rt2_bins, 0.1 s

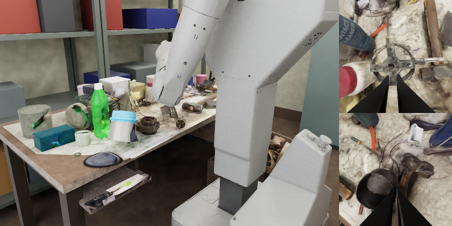R 527 -511 89, 32 42 -85, 56 -81 -18, 7. L 509 -154 138, 17 -47 -86, -98 2 -21, 15. Camera -489 942 463, 65 -69 -32, -73 -69 0

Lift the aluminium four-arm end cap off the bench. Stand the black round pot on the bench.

0 128 137 128 130 128 130 255 123 131 127 125 128 129 255
